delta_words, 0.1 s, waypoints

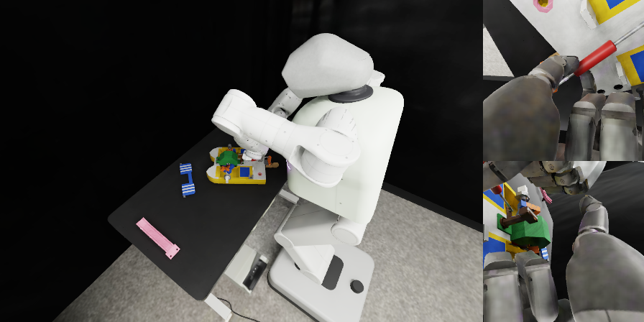R 54 794 863, -33 6 -94, 44 -87 -21, 92, tips -62 -46 199, -62 -158 197, -24 -79 96, -4 -83 91, 16 -88 80. L 96 846 788, -2 100 0, -12 0 99, 10, tips -40 85 192, -41 102 193, -25 76 100, -5 79 94, 14 83 85. Camera 935, 0 74 67, 100 0 0

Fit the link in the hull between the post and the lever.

R right 0 open 3t500499500i501501500r500500500l500500500 L right 1 down 6 near 3 tipnear 1 cw 2 tipleft 3 close 10t500500500i500500500r500500500
